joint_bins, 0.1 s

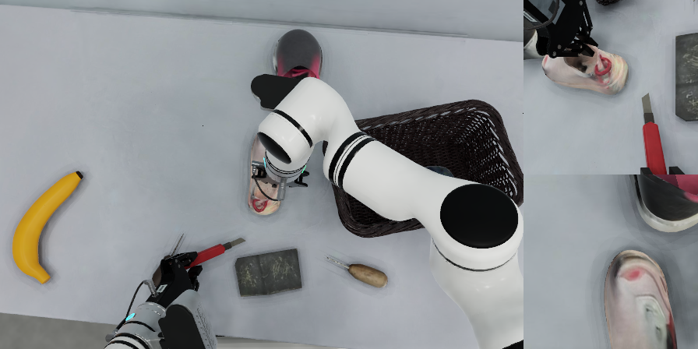R joints 89 115 32 32 -95 64 57, 376 -5 48, 5 5 -100, -13 -99 -6, 5. L joints 15 -98 155 120 26 -53 5, 232 131 66, 60 -22 -77, -80 -28 -54, 19. Camera 169 -3 879, 26 3 -97, 3 -100 -3

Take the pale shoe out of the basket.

128 129 128 127 128 128 128 71 128 128 128 128 128 128 128 0
